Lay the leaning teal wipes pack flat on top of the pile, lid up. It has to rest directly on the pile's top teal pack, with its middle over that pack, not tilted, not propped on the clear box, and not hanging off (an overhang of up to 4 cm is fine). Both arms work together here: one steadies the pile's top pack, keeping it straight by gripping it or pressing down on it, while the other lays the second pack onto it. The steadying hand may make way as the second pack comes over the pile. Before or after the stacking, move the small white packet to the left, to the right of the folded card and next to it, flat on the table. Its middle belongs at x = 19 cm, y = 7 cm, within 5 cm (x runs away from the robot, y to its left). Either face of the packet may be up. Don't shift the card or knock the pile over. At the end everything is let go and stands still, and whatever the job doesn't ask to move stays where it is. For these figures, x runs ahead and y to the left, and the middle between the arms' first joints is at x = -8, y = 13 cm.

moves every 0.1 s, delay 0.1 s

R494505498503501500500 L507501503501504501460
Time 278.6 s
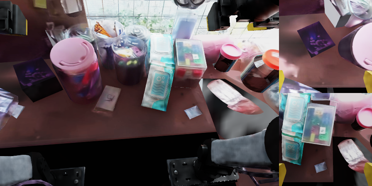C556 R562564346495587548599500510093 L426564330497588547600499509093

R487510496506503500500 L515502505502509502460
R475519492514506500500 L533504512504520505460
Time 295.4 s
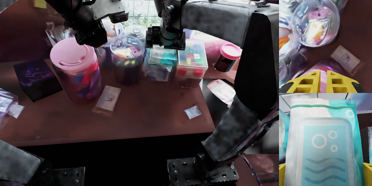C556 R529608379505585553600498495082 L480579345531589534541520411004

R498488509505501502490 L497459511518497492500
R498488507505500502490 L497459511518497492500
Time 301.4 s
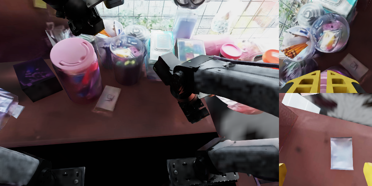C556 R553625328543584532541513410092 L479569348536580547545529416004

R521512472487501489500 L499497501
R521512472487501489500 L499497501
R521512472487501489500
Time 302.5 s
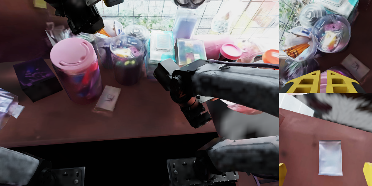C556 R556628324548583527541506409092 L479569348535580548545531416004

R509500485493500495500
R509500485493500495500
R510500485493500495500
R509500486493500495500
R509500485493500495500
R510509489493500495500
R510517492493500495500
R510525493493500495500
R506526496496499497500
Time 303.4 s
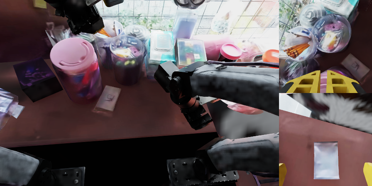C556 R558632323551583523539502408092 L479569348535580548545531416004

R503522498498498498500
R502519499
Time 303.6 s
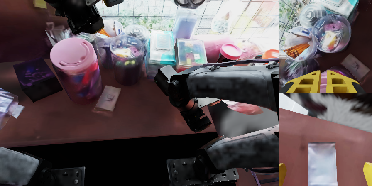C556 R558636322551583523539501408092 L479569348535580548545531416004

R501512499
R501508498
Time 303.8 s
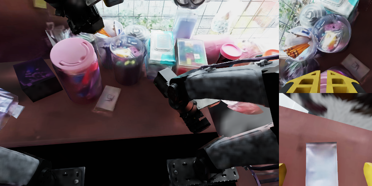C556 R559637323553582523540500408092 L479569348535580548545531416004

R500508496
R499508495497500501500
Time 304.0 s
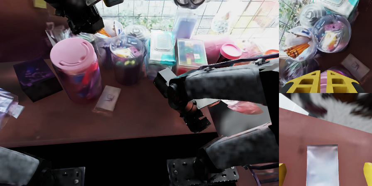C556 R559637323554581524541500409092 L479569348535580548545531416004

R499508494497500502500
R498508494497500502500
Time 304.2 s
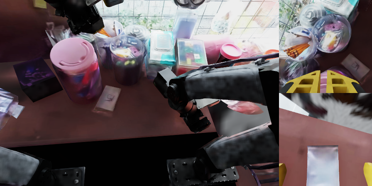C556 R559637323554581524541500409092 L479569348535580548545531416004

R498508494497500502500
R498508494497500502500
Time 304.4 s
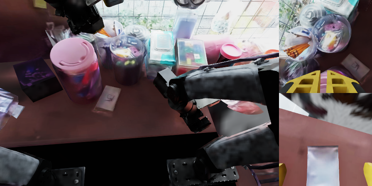C556 R559637323554581524541500409092 L479569348535580548545531416004

R497506497497500502460
R497504501497500502460
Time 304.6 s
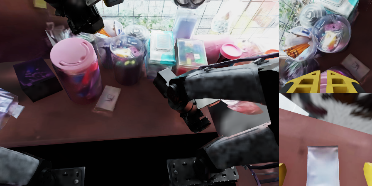C556 R559637323554580524541500409074 L479569348535580548545531416004

R496504501497500503460
R495504501497500504475
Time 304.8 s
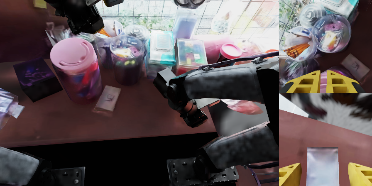C556 R560637324555580524540500409044 L479569348535580548545531416004

R493504500497500504483
R493504500497499504493
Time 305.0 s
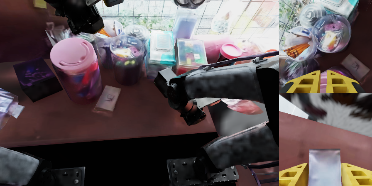C556 R560637324555580524540500408035 L479569348535580548545531416004

R493504500497500504493
R493504500497500504493
R491496500497499504490
R490487499497499504490
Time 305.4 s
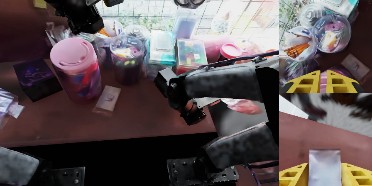C556 R560637324555580524540500408035 L479569348535580548545531416004

R484471499497498504490
R480456496497496503504
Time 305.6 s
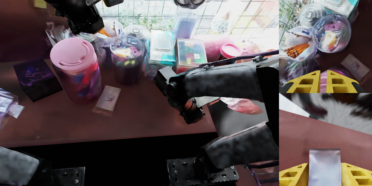C556 R557633327552581526541503409035 L479569348535580548545531416004

R460459495495485501500
R444469492493477499500
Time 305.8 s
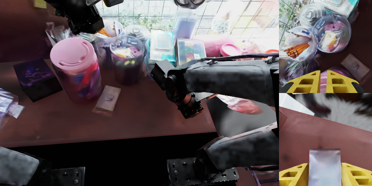C556 R552627329549581531545507411035 L479569348535580548545531416004

R433486494491471496490
R431496500491470495490
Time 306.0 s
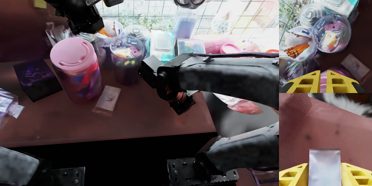C556 R537624330542581540563506423035 L479569348535580548545531416004

R435505509493471495504
R435508517494471496500
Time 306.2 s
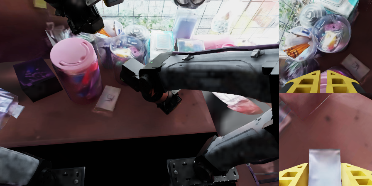C556 R529625330539581543571503430035 L479569348535580548545531416004

R442514520496474498500
R447518519497477499490
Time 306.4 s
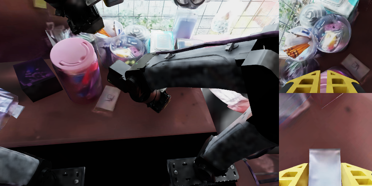C556 R520627334535581546579500439035 L479569348535580548545531416004

R462521512498484500490
R472522507498489500504
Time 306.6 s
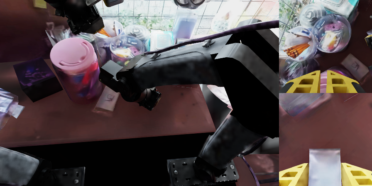C556 R514632336532581549584499446035 L479569348535580548545531416004

R480519503498493501500
R484517501498495501500
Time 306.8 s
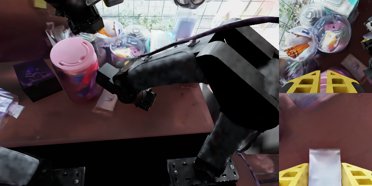C556 R513634337531581549585499448035 L479569348535580548545531416004

R487511499498496501490
R491507497498496500490
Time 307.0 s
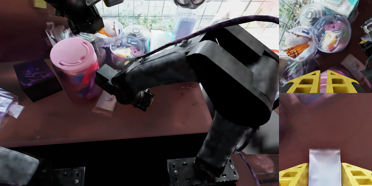C556 R511636338530581550585500448035 L479569348535580548545531416004

R493504495497496500504
R495503495497496499500
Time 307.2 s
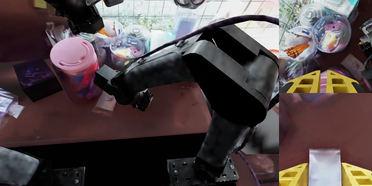C556 R510636339529581551586502448035 L479569348535580548545531416004

R496503494496496499500
R496504493496496498500
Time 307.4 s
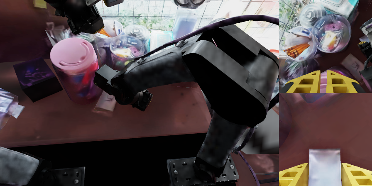C556 R510636339529581551586502448035 L479569348535580548545531416004

R497504493496497498490
R497504493496497498490
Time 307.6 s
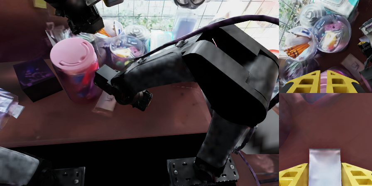C556 R510636339529581551586502449035 L479569348535580548545531416004

R497504493496497498504
R497503493496497499500
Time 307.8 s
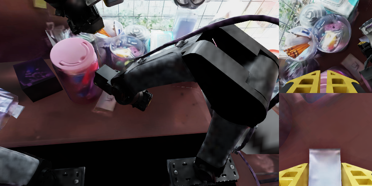C556 R510636339529581551586502449035 L479569348535580548545531416004

R497503493496497498500
R497504493496497498500
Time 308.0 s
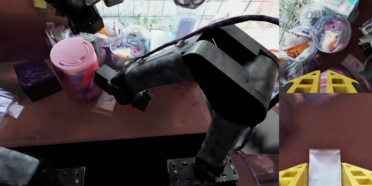C556 R510636339529581551586502449035 L479569348535580548545531416004

R497504493496497498500
R497504493496497498490
R497503493496497499490
R497503493496497498504
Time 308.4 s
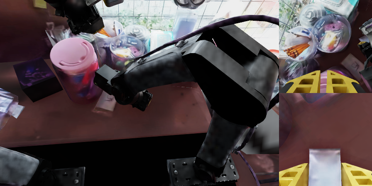C556 R510636339528581551586502449035 L479569348535580548545530416004

R497503494496497498500
R498503495497497498500
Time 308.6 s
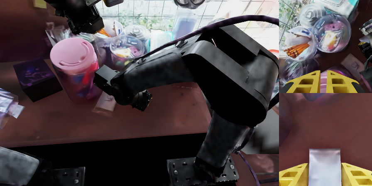C556 R510636338528581551586502449035 L479569348535580548545530416004

R498502495497498498490
R498502495497498499490
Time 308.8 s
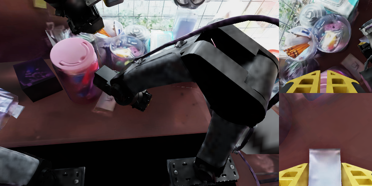C556 R510637338528581551586501449035 L479569348535580548545530416004

R498502495497498499504
R499502495497498499500
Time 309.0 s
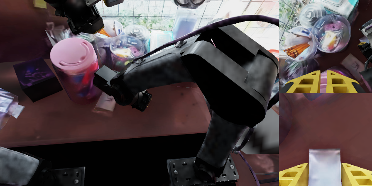C556 R510637338528581551586501449035 L479569348535580548545530416004

R499502495497498499500
R499502495497498499490
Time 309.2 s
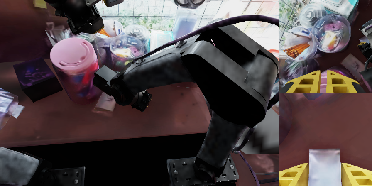C556 R510637338528581551586501449035 L479569348535580548545530416004

R499502495497498499490
R499502495497498499525
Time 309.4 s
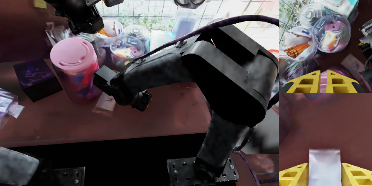C556 R510637338528582550586501449035 L479569348535580548545530416004

R499502496497498499525
R500501496498498499517
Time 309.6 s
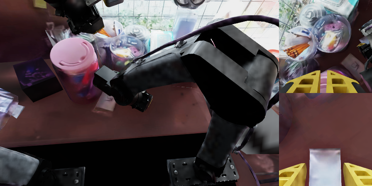C556 R509637338528582550587501450058 L479569348535580548545530416004

R501501497
R501500498
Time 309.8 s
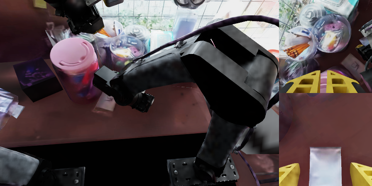C556 R509637338527582550587501451058 L479569348535580548545530416004

R501500498
R502494498
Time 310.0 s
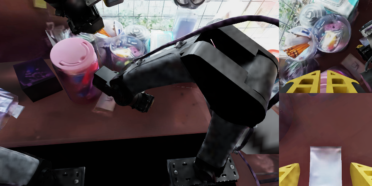C556 R509637337527582550587501451058 L479569348535580548545530416004

R502487497
R503471494
R504455491
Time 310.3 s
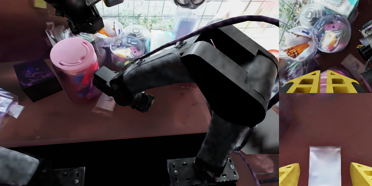C556 R510637337529583549587499451058 L479569348535580548545530416004

R506441486
R511437481
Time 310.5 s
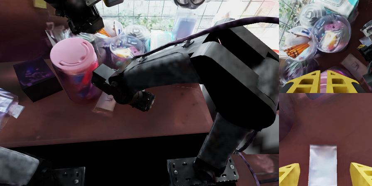C556 R509629336526583550588501453058 L479569348535580548545530416004

R517447478
R520456479498503497500
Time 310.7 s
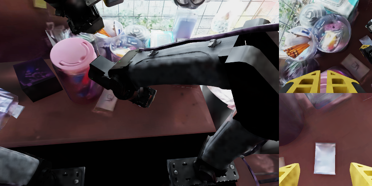C556 R509620333524582551589502454058 L479569348535580548545530416004

R518468483498503496500
R515474487499503497500
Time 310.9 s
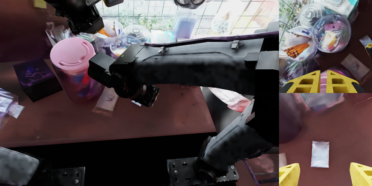C556 R511616331526583550588500453058 L479569348535580548545530416004

R512481491500503498500
R509484494500503500500
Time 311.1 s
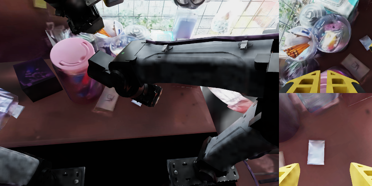C556 R513614329528583549588498453058 L479569348535580548545530416004

R506486497
R505487498501502501500
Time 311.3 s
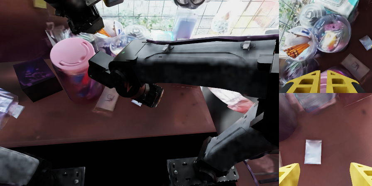C556 R513614329529583548588497453058 L479569348535580548545530416004

R504487499502502502500
R504488499502502502500
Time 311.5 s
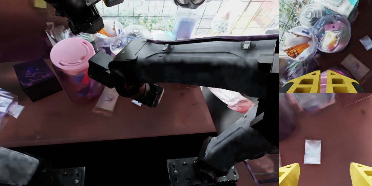C556 R513614329529583548588497453058 L479569348535580548545530416004

R504488499502502502500
R504488499502502502500
R504488499501502502500
